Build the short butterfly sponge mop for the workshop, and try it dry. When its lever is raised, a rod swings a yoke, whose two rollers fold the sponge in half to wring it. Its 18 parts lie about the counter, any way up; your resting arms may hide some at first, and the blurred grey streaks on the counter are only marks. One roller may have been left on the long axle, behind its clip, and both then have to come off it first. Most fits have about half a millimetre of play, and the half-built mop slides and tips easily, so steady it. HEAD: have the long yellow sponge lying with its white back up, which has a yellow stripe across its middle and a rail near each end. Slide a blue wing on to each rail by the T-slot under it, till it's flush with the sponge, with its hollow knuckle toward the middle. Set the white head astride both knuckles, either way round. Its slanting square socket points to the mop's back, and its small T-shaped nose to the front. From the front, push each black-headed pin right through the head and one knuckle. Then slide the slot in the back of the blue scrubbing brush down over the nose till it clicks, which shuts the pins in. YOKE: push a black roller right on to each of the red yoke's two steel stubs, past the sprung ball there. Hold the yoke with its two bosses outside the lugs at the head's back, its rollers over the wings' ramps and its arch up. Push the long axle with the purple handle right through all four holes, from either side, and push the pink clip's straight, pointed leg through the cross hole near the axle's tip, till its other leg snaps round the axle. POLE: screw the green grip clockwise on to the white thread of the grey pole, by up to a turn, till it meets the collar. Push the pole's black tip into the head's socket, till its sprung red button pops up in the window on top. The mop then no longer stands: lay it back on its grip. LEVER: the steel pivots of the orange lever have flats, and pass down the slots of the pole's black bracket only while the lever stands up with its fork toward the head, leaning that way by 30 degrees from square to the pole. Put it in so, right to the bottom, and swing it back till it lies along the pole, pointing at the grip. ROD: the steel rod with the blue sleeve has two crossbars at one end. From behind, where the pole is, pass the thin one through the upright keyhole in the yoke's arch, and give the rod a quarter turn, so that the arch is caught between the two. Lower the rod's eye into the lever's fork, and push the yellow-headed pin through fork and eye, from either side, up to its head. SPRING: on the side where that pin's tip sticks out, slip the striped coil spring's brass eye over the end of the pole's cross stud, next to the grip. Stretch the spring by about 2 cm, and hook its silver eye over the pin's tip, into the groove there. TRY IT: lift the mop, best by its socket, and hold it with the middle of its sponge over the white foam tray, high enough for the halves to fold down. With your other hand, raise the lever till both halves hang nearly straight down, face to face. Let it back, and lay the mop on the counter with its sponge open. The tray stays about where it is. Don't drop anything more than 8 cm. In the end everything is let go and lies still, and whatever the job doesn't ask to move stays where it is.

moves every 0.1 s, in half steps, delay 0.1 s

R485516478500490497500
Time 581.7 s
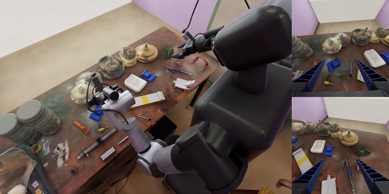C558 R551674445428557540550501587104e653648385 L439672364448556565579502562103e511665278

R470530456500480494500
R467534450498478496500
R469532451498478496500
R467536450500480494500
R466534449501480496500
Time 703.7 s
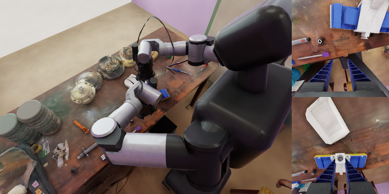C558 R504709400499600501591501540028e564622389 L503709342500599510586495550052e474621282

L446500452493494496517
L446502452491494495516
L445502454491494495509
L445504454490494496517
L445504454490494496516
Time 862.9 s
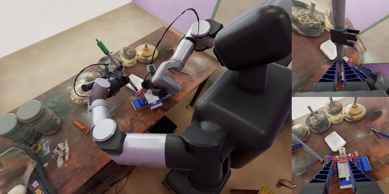C558 R507694393472572563595510531046e564608394 L476683396534553577579440507017e476624285

R506520505508494497500
R502520504508494497500
R506522505508494497500
R502516507507494498500
R504516504506496497500e506526500
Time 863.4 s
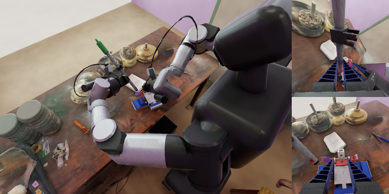C558 R507698395469567567593505538046e562611391 L476683396534553578579439507017e476624284

R503514503506496497500e506528500
R504516501504496498500
R500512503504496498500
R501508501
R501504499
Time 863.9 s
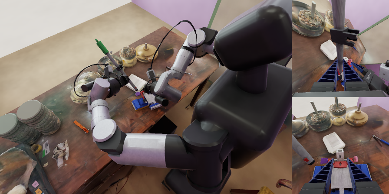C558 R507701397468565569591501541046e563615391 L476683396534553578579439507017e476624284

hold
hold
R496516507
R491526516499498499500
R492526520
R496516513e516528507
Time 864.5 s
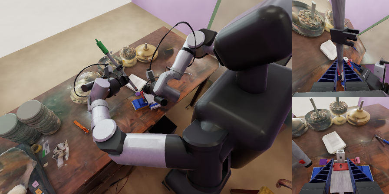C558 R506705398467565568591501542046e563617391 L476683396534553578579439507017e476624284

R498512511e517532508
R499514510
R496510513
R496510510500498500500
R496510510
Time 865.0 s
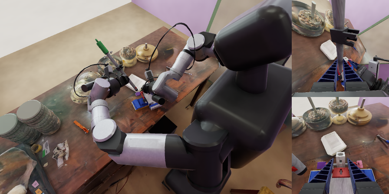C558 R505708401467565568591501543046e566622392 L476683396534553578579439507017e476624284

R500506508e511520502
R500506508e511522502
R500510508
R497506506500502500460
R499502501500502500460
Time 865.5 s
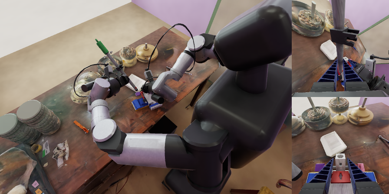C558 R504709403467565568590501543039e567624392 L476683396534553578579439507017e476624284

R500500497500500500469
R501500499500500500474
R501500499500500500474
R501500499500500500474
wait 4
R501492499500490500490
R500484497500480500490
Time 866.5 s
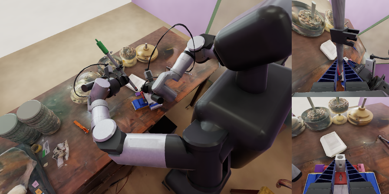C558 R504709403466565568590501544028e568624393 L476683396534553578579439507017e476624285

R500486497500470500490
R500492494500464500490
R504496496501462499490e551498542 L512504517
R503496494500462500490e557504542 L524508533497500500490
R505502494497468500490 L531510540
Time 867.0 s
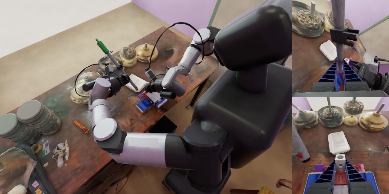C558 R504707402448565555573500569028e576621402 L478683398534553578579439507017e477625286

R503502494500470500490 L528510543
R503506497500480500490 L527512539
R500508500500488500490e530520509 L522510532
R499508501501492501490e530528506 L515508525
R503506503 L513508521497500500490
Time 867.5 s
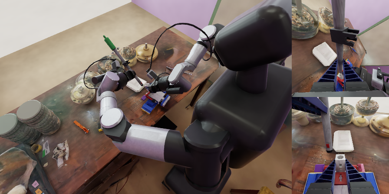C558 R505709400438565543557500582028e585621407 L485685408534553577579439507017e480626295

R502502504 L512508517
R502502504 L510506512
L509506508
Re510512501 L504504504
Re513514501 L506504503
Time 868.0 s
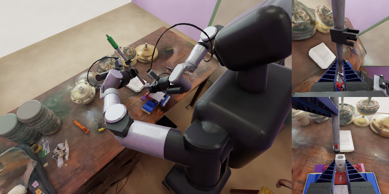C558 R505709400437565543557501582028e586623408 L488687412534554577579439508017e482626299

L507506504
L511506505
L510506504
L507502501
L503502500
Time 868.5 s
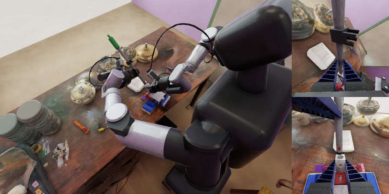C558 R505709400437565543557501582028e588625408 L490688413534554577579439508017e483627300

hold
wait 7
L506502497
L508504494501498499490
L508504494
L507508493
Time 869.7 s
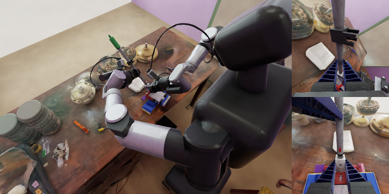C558 R505709400437565543557501582028e588625408 L491688412534554577579439508017e482627299

L505506494
L504508496
L505510494
L507510493
L507508493
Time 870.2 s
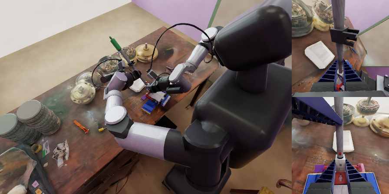C558 R505709400437565543557501582028e588625408 L492690411534554577579439508017e482628298

L508508494
L510512493
L511512491
L510512493
L510512493
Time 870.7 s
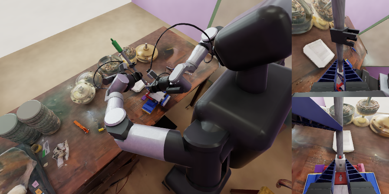C558 R505709400437565543557501582028e588625408 L494692410534554578579439508017e482629296

L511514491
L511514491
L511514491
L511512491
L511512491
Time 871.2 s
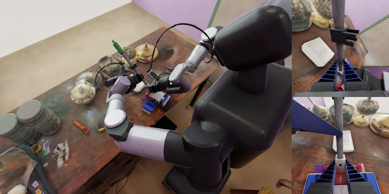C558 R505709400437565543557501582028e588625408 L496694409534553578579439508017e482630295

L508510491
L507508493
L505508494
L507508493
L505506494
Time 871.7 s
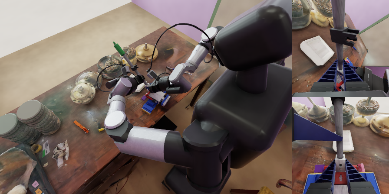C558 R505709400437565543557501582028e588625408 L497696408533553578579439508017e482631294

L504504496
L504504496
L504504496
L504504496
L504504496
L503504497
L503504497
L503504497
L501500499
L497498500
L496496502
L493492504
